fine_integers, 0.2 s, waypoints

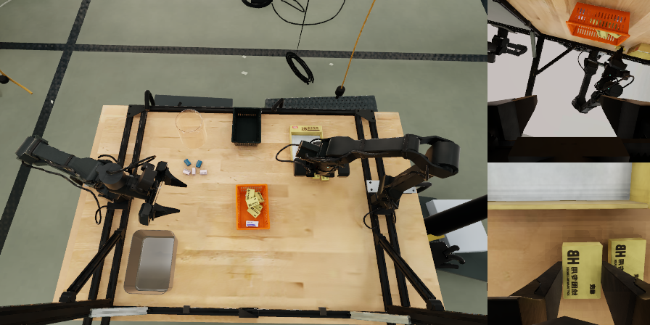R 97 -235 29, 14 1 -99, 1 -100 -1, 26. L -57 211 200, -15 -97 -21, 96 -10 -25, 80. Camera -295 25 1009, 40 0 -92, 2 -100 0
9662,-23501,2893,-31238,-142,-2128,2648,-5696,21110,20049,13488,15001,-13728,7980

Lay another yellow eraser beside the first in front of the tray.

9662,-23505,2195,-31264,-152,-2099,0,-5719,21107,20059,13492,14988,-13737,7980
